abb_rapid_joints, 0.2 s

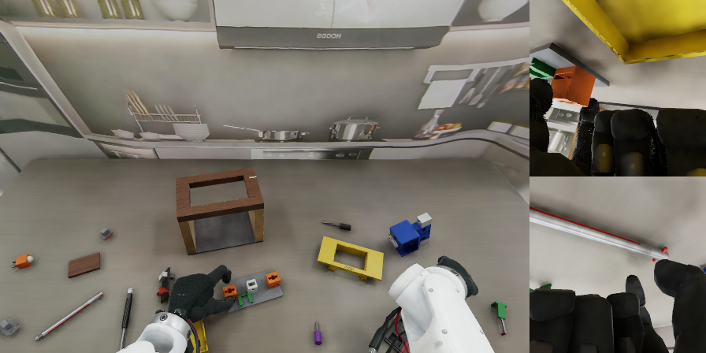R joints -91 -76 88 -89 -72 55 23, 455 -397 35, 53 16 -83, -11 99 12, 19, tips -17 -134 176, -17 -166 176, -15 -132 119, 0 -126 108, 13 -127 98. L joints 94 -56 -46 -96 45 25 14, 408 79 32, 24 -78 -57, 94 33 -5, 36, tips -16 133 190, -14 178 186, -9 142 118, 2 139 106, 16 129 87. Camera 96 -6 694, 72 1 -69, 3 -100 1
T_ROB_R: MoveAbsJ [-90.5,-75.6,87.7,-88.6,-71.6,55.4,22.7], vmax, fine, tool0;
T_ROB_R: g_MoveTo 19.0;
T_ROB_R: Set_thumb [-17.3,-134.4,176.1];
T_ROB_R: Set_index [-16.7,-166.2,176.1];
T_ROB_R: Set_middle [-14.8,-132.0,119.0];
T_ROB_R: Set_ring [-0.2,-126.5,107.5];
T_ROB_R: Set_little [12.6,-127.5,98.1];
T_ROB_L: MoveAbsJ [94.0,-56.1,-46.1,-95.8,45.4,25.2,13.8], vmax, fine, tool0;
T_ROB_L: g_MoveTo 35.9;
T_ROB_L: Set_thumb [-16.4,133.5,189.8];
T_ROB_L: Set_index [-14.1,178.2,185.8];
T_ROB_L: Set_middle [-9.2,141.9,117.9];
T_ROB_L: Set_ring [1.9,139.1,106.0];
T_ROB_L: Set_little [16.2,129.1,86.9];

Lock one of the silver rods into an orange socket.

T_ROB_R: Set_thumb [-18.1,-133.5,176.6];
T_ROB_L: MoveAbsJ [93.7,-56.9,-45.9,-94.4,45.4,24.5,14.4], vmax, fine, tool0;
T_ROB_L: g_MoveTo 37.6;
T_ROB_L: Set_thumb [-15.7,134.1,189.6];
T_ROB_L: Set_index [-13.6,177.4,185.4];
